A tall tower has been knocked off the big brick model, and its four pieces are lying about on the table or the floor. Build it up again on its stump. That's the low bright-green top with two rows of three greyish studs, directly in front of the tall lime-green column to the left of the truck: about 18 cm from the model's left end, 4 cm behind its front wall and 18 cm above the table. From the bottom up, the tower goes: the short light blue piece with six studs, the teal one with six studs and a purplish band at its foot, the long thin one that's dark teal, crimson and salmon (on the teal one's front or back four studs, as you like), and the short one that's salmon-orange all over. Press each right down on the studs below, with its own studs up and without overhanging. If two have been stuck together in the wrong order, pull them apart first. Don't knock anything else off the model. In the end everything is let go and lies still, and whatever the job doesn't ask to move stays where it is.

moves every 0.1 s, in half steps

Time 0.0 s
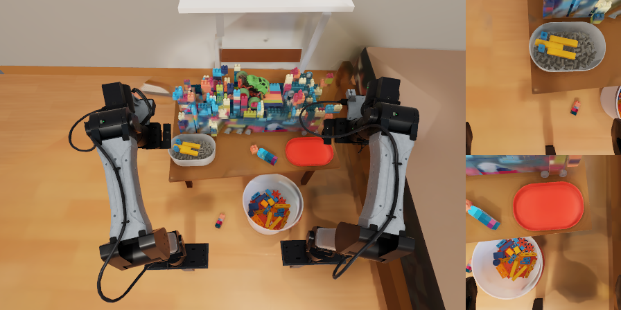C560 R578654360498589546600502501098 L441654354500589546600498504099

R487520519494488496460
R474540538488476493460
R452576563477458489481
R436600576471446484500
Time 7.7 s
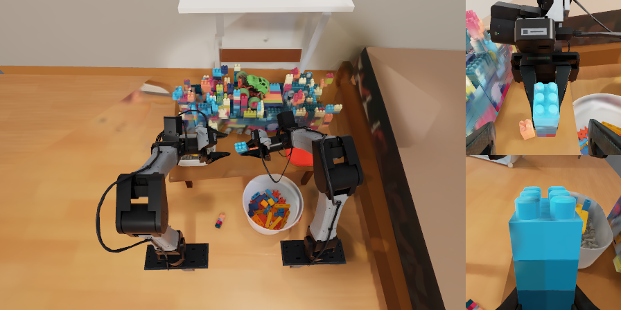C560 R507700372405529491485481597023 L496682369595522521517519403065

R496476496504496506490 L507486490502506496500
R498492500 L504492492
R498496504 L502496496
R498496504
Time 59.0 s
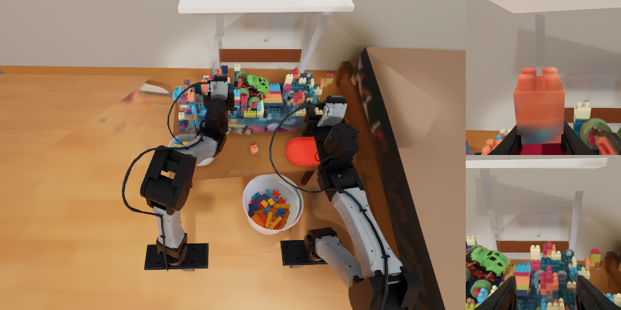C560 R560640379496502600600500504042 L487658420496489599600498504024

L498492502506498504490
L496490502506498502490
L496490502506498502490
L496488502506498502490
L498488502506498502490
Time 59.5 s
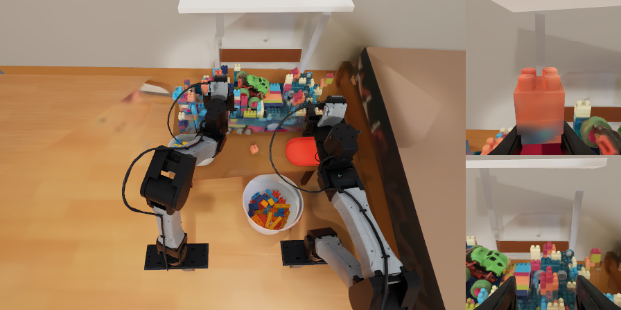C560 R560640379496502600600500504042 L487658420496489599600498504024

L498488502506498502490
L498490504506498502490
L496492504
L498494502
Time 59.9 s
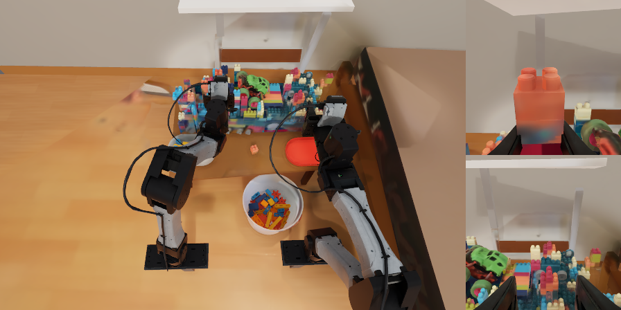C560 R560640379496502600600500504042 L487658420496487599600499504024

L496492502
L496490500
L496492500
L498492502
L498494502
L498494500
L498494500
L500494502
L500494502
L500500502498498504490
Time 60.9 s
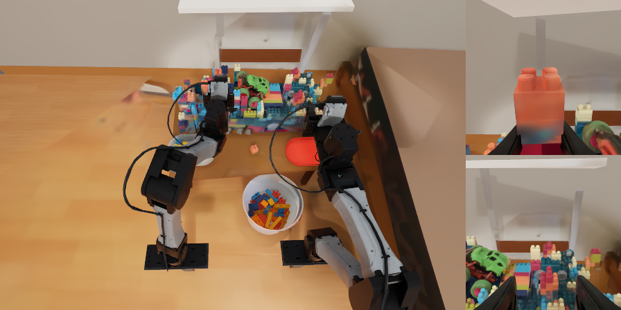C560 R560640379496502600600500504042 L486657420495486599600499505024

L502508502497498510490
L502512502497500510490
L502516502496500508490
L502514502496500504490
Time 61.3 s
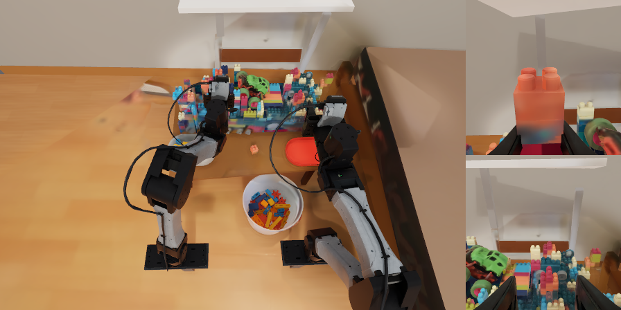C560 R560640379496502600600500504042 L486658420495487599600503505024

L502514504
L502512504496500500490
L502512504494500500490
L502512504488502497490
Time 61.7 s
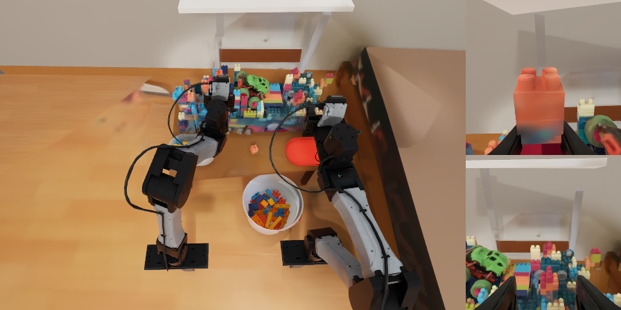C560 R560640379496502600600500504042 L487659421495489599600504505024

L502518504484502493490
L502508500488502493490
L500506496492500492490
L500506494496500494490
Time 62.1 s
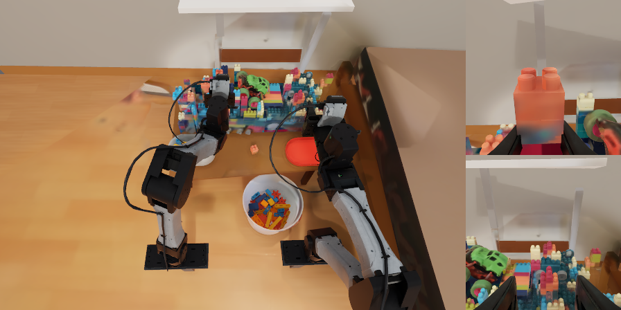C560 R560640379496502600600500504042 L487660422495493600600502505024

L500506494
L500506494
L500506494
L500506494
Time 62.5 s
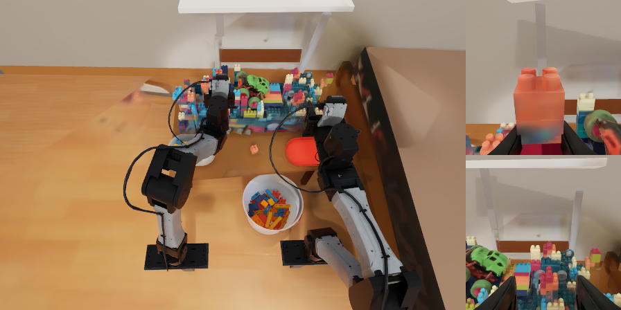C560 R560640379496502600600500504042 L487660422495494600600501505024

L502506494
L502506494
L502506496
L502506496
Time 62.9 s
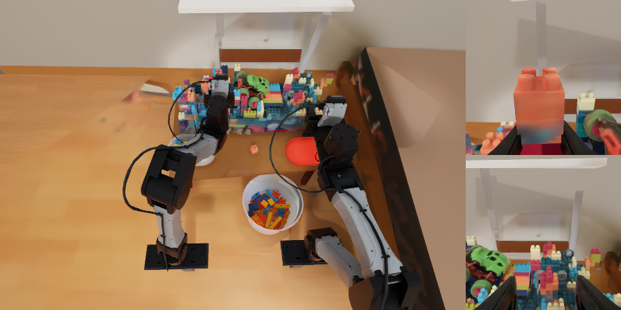C560 R560640379496502600600500504042 L486660421495494600600500505024

L502506496
L500506496
L500506498
L500506500
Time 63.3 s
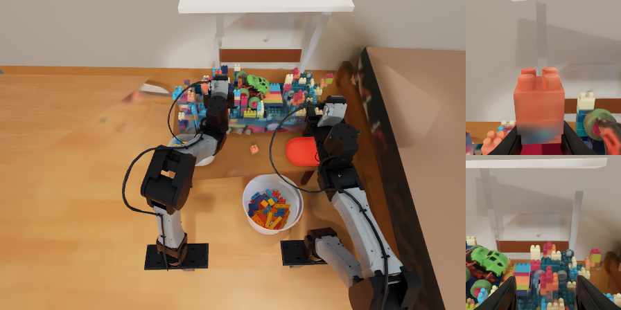C560 R560640379496502600600500504042 L486660421495494600600500505024

L502506500
L500506500
L500506500
L500506500
L502506500
L500504500500500500535
L500500500500500500535
L500498502500500500526
L500484504
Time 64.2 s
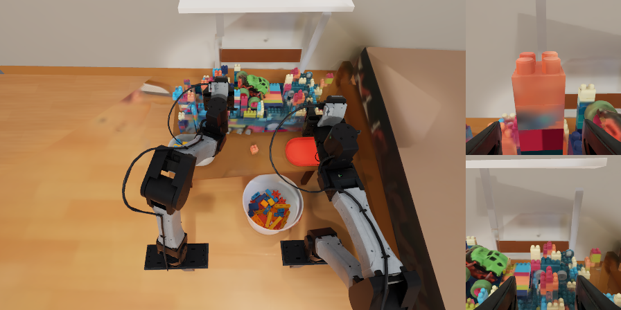C560 R560640379496502600600500504042 L486663420495497600600501505057

L506480472
L513476439
L537502418495500488500
L563518414487498479500
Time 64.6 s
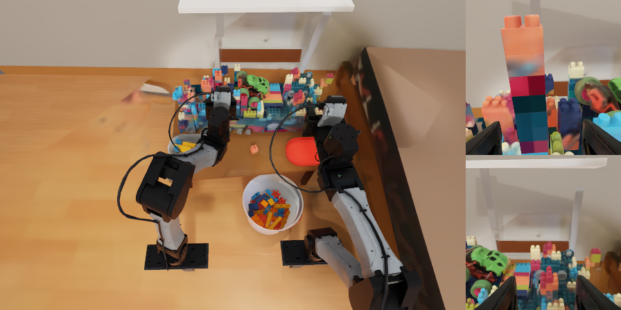C560 R560640379496502600600500504042 L490668411498504600600502502057

L576556424474492471500
L574582434468484468500
L571586442470474468500
L571590450472468470500
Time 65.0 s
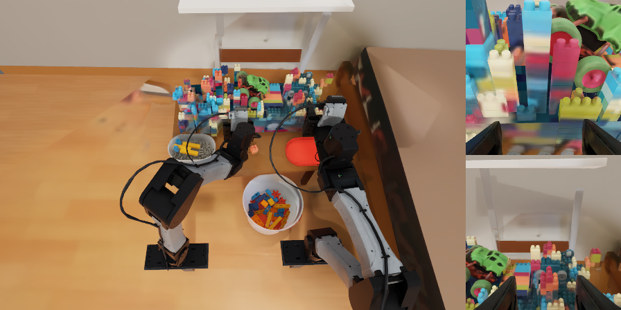C560 R560640379496502600600500504042 L504684399498526597600496503057

L571596452477462477500
L575582454487458479500
L577566447499456484500
L579560439507454490500
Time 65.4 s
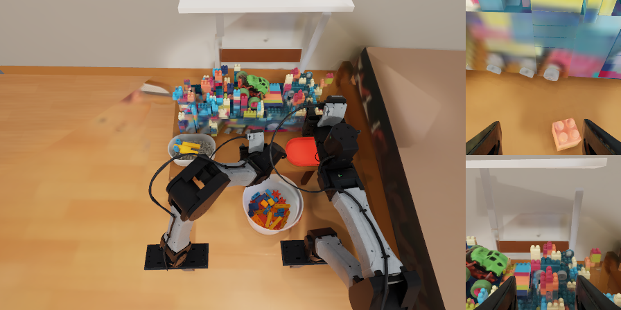C560 R560640379496502600600500504042 L517711383482549585598503519057

L573548440520458495500
L571538444532462494500
L540516494535470490500
L514504541535478484500
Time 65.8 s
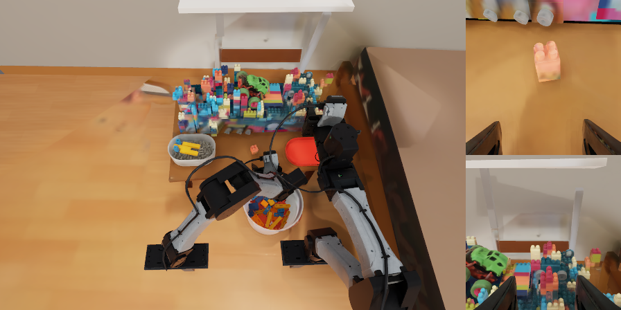C560 R560640379496502600600500504042 L526724373470545584595507530057

L497486560529484486500
L491482553518488497500
L498484530512494503500
L507486522510496503500
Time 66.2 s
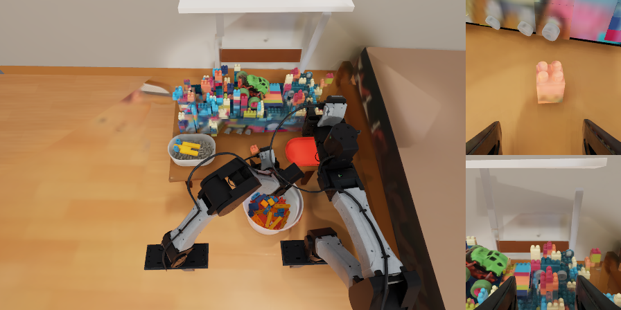C560 R560640379496502600600500504042 L524724378467542585594501535057

L509484518510496501500
L509484518510496501500
L509482518510496501500
L509482518510496501500
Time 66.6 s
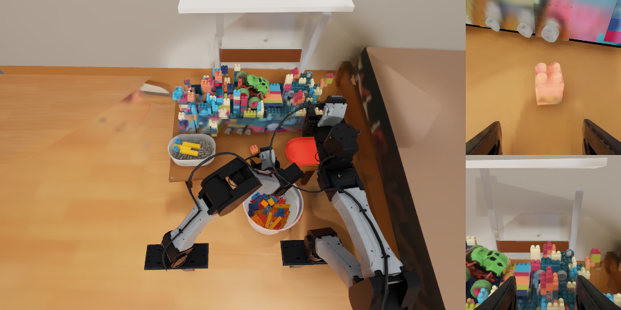C560 R560640379496502600600500504042 L524724379467540585593502536057

L507484516508498500500
L505488512506498500500
L502492506
L502496504
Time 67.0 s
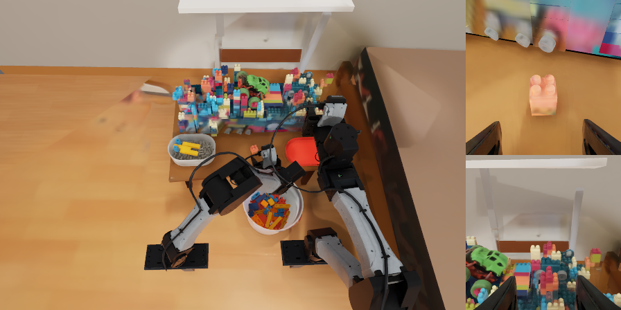C560 R560640379496502600600500504042 L525722380466537586593500537057

hold
hold
hold
L497506512
L494510526
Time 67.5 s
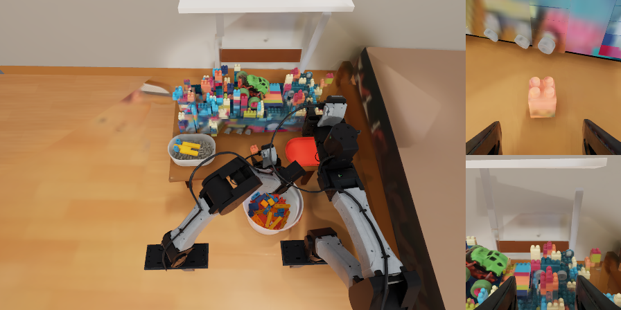C560 R560640379496502600600500504042 L525722381466537586593500537057

L488518539
L484522543
L488524539494504502500
L492522535494506502500
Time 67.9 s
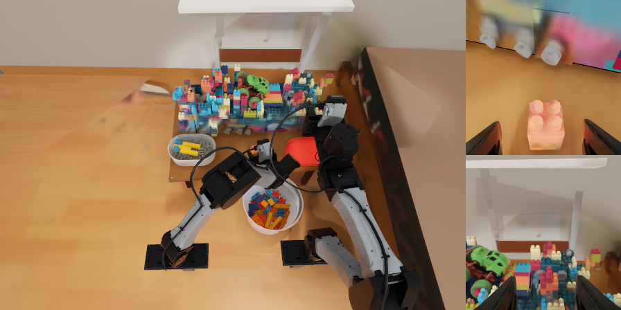C560 R560640379496502600600500504042 L521724389464536586592499539057

L497518524494506502500
L501514516494506502500
L505510510496506500500
L508506506496506498500
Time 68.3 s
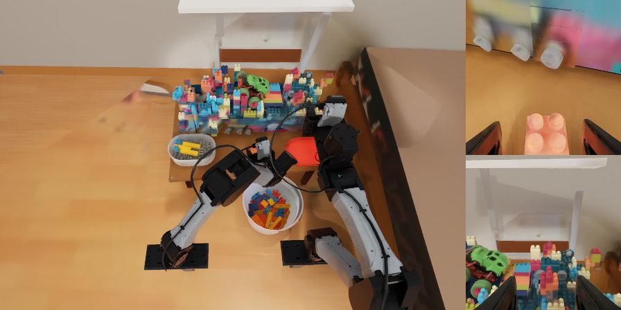C560 R560640379496502600600500504042 L520726392464536586592501538057

L508506502496504498500
L508506500496504496500
L506506500
L506506498
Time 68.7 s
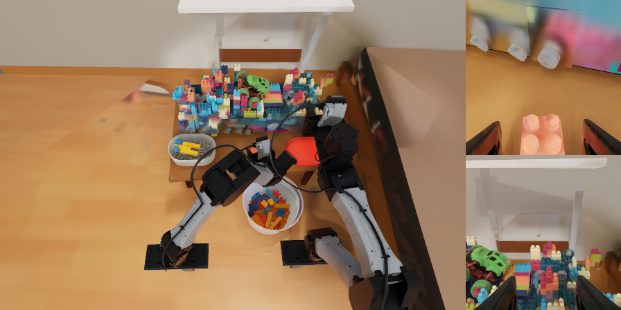C560 R560640379496502600600500504042 L521726392465536586593500537057

L504504498
hold
hold
hold
